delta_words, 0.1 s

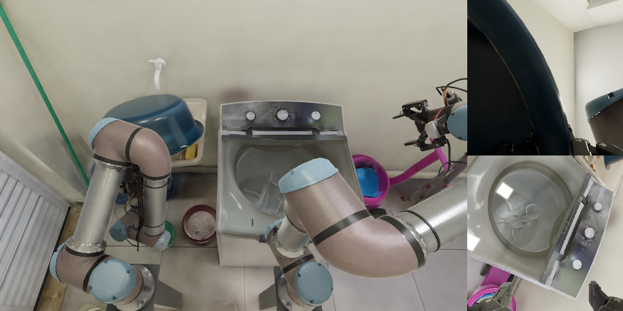R 559 632 515, -25 87 43, -42 -50 76, 88. L -369 830 534, 1 -84 55, 0 -55 -84, 32. Camera 1941, 2 84 54, 100 -3 0

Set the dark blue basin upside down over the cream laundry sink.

R right 0 L right 4 down 43 away 3 tipaway 7 ccw 2 tipleft 7 close 31
